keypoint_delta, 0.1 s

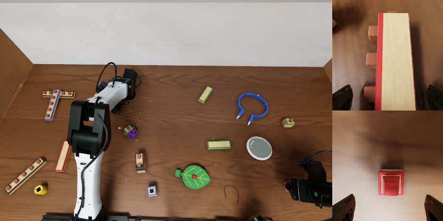R 451 697 76, 2 97 26, 100 1 -9, 65. L -287 730 464, -66 71 24, 33 0 94, 70. Camera 754, -2 87 49, 100 2 0

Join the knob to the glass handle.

R500500500505499500496499501 L500502500497501494500500502
